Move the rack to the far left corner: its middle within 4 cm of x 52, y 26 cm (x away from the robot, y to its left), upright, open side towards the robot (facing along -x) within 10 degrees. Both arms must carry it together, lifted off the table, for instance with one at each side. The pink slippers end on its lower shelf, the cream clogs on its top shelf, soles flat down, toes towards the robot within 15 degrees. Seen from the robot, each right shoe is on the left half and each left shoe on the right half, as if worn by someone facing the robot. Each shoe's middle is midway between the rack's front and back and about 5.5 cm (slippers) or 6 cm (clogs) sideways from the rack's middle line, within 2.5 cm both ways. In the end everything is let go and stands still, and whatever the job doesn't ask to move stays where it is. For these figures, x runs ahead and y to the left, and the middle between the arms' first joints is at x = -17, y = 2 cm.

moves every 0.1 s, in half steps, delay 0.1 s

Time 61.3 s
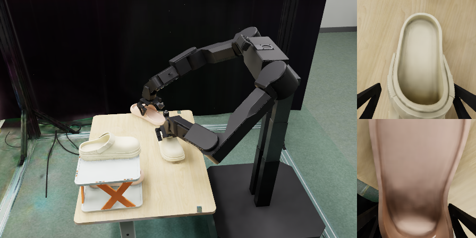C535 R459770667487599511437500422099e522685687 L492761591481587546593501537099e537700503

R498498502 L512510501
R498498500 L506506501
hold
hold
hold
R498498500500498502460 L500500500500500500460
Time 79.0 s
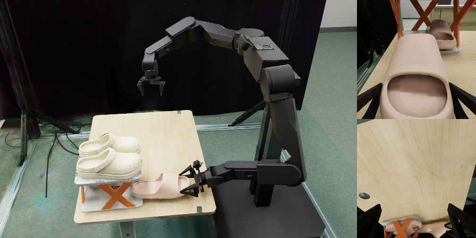C535 R468730646504598478599493487099e518645693 L506764511403522489489500599093e614723485

hold
L488500499
L478500496
L449496490498498502490
L423490488499496506490
L403490487499498506490
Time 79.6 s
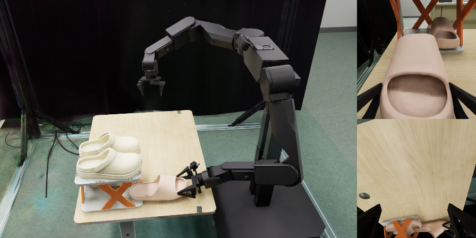C535 R468730646504598478599493487099e518645693 L500765510403523488488501599093e610724486

L399498487
L397500481
L399504485
L401506487e414504529
L401508487e412500531
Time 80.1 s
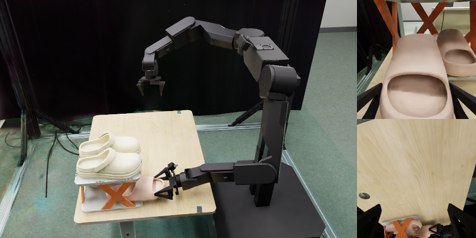C535 R468730646504598478599493487099e518645693 L476763507403520488488501599093e590725490

L411510484
L416504475
L438506479
L455510487
L476514495
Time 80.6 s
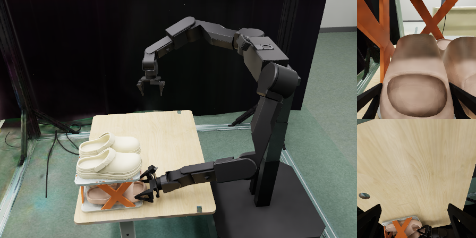C535 R468730646504598478599493487099e518645693 L457765503403520487487501599093e573724496

L484508498
L490498499
L492498501
L494498501
L494496501
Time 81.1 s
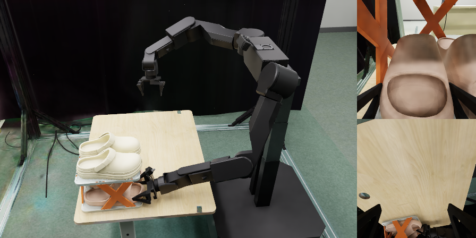C535 R468730646504598478599493487099e518645693 L455767503403521487487501599093e570724497

L494496501
L496496502
L496496500
L498496500
hold
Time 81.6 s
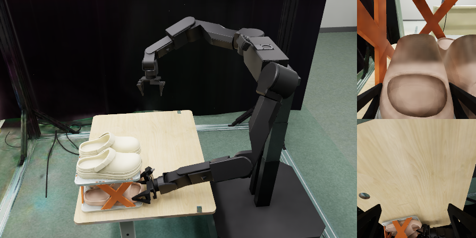C535 R468730646504598478599493487099e518645693 L454766503403521487487501599093e569723497

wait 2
L498498498500500502514
L498498500500500502509
L500500498500498500508
hold
L502504500
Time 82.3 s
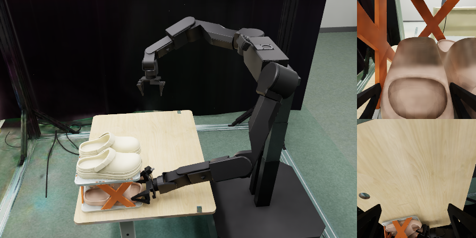C535 R468730646504598478599493487099e518645693 L454766503403520487487501599099e569723497

L502504500
L502504500
L510502499
L518500498
L540492498
L568496499
L593492500
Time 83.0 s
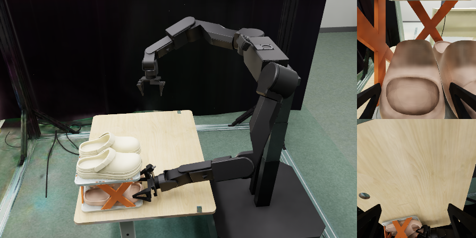C535 R468730646504598478599493487099e518645693 L457764505403520487487500599099e573724496

L600480505
L588462520
L578456525502504504500
L554462518500504504500
L537472508
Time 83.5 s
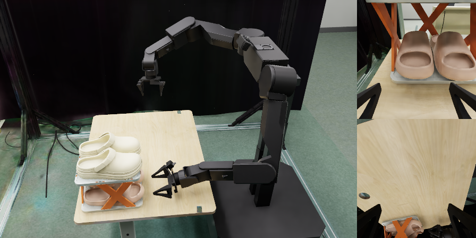C535 R468730646504598478599493487099e518645693 L478760508403521488487500599099e592726490

L518484500e524502501
L511492495e516504504
L509502495
L508504501
L508506501
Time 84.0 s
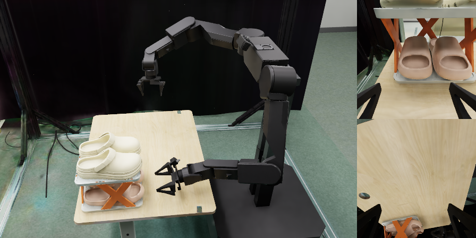C535 R468730646504598478599493487099e518645693 L481757507403520487487501599099e596726489

L508504501
L506502501
hold
hold
hold
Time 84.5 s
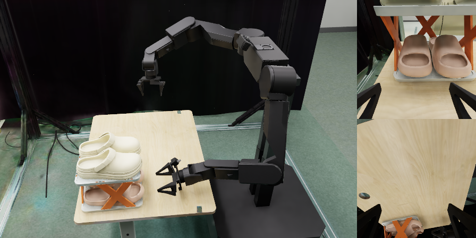C535 R468730646504598478599493487099e518645693 L481757507403520488488501599099e597726489

hold
hold
hold
hold
hold
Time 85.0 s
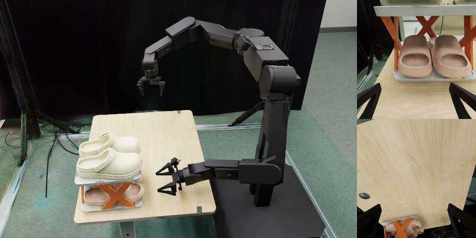C535 R468730646504598478599493487099e518645693 L482757507403520488488501599099e597726489

hold
hold
hold
hold
hold
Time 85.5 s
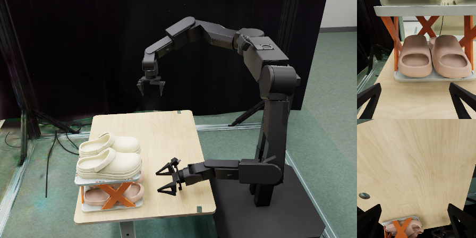C535 R468730646504598478599493487099e518645693 L482757507403520488488501599099e597726489

hold
hold
hold
hold
hold
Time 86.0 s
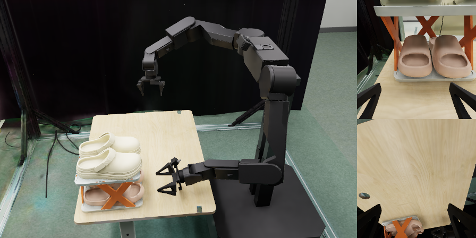C535 R468730646504598478599493487099e518645693 L482757507403520488488501599099e597726489

done
